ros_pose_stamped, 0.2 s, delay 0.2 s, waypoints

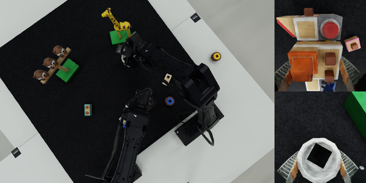R 512 -135 42, 38 35 -86, 63 -78 -4, 57. L 245 -15 103, 2 0 -100, -99 -12 -2, 63. Camera 294 -49 833, 5 -3 -100, -57 -82 0
right_pose: {position: {x: 0.5125, y: -0.1348, z: 0.0423}, orientation: {x: -0.910, y: -0.316, z: -0.245, w: 0.107}}
right_gripper: {position: 0.0570}
left_pose: {position: {x: 0.2453, y: -0.0148, z: 0.1030}, orientation: {x: -0.748, y: 0.664, z: -0.009, w: 0.008}}
left_gripper: {position: 0.0629}

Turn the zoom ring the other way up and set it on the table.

right_pose: {position: {x: 0.5115, y: -0.1350, z: 0.0427}, orientation: {x: -0.912, y: -0.317, z: -0.240, w: 0.105}}
right_gripper: {position: 0.0350}
left_pose: {position: {x: 0.2453, y: -0.0148, z: 0.0970}, orientation: {x: -0.748, y: 0.664, z: 0.001, w: 0.007}}
left_gripper: {position: 0.0414}
